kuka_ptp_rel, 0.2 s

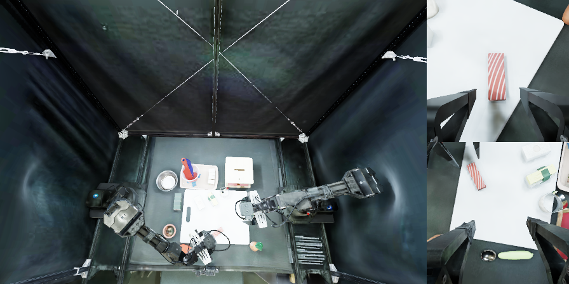R joints 12 -25 41 0 39 1, -71 -141 195, -12 56 -82, 98 20 -1, 62. L joints -36 29 7 54 52 -105, -176 2 46, 39 -55 -74, -83 -55 -2, 51. Camera -168 8 1127, 44 -1 -90, 2 -100 2

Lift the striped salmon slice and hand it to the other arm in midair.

R: PTP_REL {A1 0.03, A2 -0.08, A3 0.17, A4 -0.03, A5 -0.09, A6 0.05}
L: PTP_REL {A1 0.45, A2 1.45, A3 0.37, A4 1.36, A5 -1.38, A6 -1.65}
L: GRIP(50.2)
